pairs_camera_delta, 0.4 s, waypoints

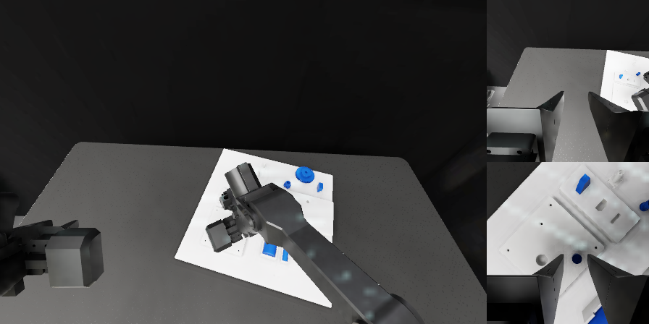R -6 165 562, -22 35 91, 88 -33 34, 30. L -261 93 304, -7 -18 98, 100 3 8, 32. Camera 581, 6 -62 -78

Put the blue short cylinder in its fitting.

R: position x=+147 y=-50 z=-1 rotation rx=-0.8 ry=+10.1 rz=+13.2 grip=+1 | L: position x=+0 y=+0 z=+0 rotation rx=-0.1 ry=+0.0 rz=+0.0 grip=-1
